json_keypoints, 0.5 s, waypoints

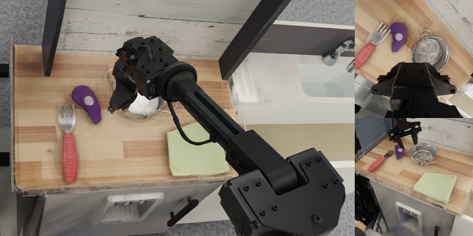R 333 79 79, 15 -9 -99, 67 -73 17, 36. Camera -14 258 717, 41 -33 -85, -13 -94 31
{"arm": {"points": [315.1, 89.7, 196.9, 314.0, 98.9, 74.0, 351.2, 58.3, 83.3]}}

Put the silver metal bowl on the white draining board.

{"arm": {"points": [317.8, 87.9, 180.0, 316.4, 91.8, 57.1, 355.9, 57.5, 67.1]}}
